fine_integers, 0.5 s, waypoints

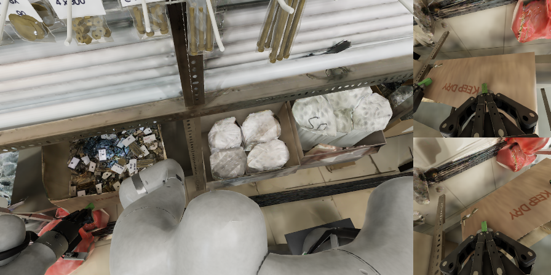R 337 170 116, 50 19 -84, 21 92 34, 0. L 329 400 117, 67 -32 -67, 18 95 -26, 0. Camera 100 -10 1002, 43 -10 -90, -22 -98 0
33725,17008,11615,3939,25916,3811,0,32943,40003,11733,938,23449,-4045,49

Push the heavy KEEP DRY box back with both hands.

34640,16968,11730,3962,25404,3959,2,33564,39902,11596,656,23264,-4061,0
